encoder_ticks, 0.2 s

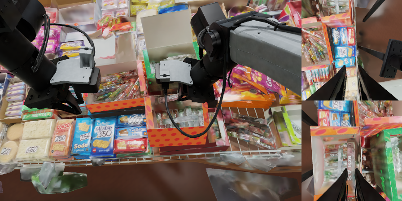R joints 29 118 90 -50 -23 -72, 352 27 106, -2 44 -90, 98 21 8, 15. L joints 10 87 78 -86 17 89, 239 235 205, -4 -30 -95, -98 -19 10, 23. Camera 59 1 592, 47 18 -86, 20 -98 -10
2374,3387,3073,1480,1781,1229,15,2167,3035,2930,1065,2238,3065,23

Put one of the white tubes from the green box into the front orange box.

2381,3414,2996,1560,1780,1232,10,2167,3035,2930,1065,2238,3065,23
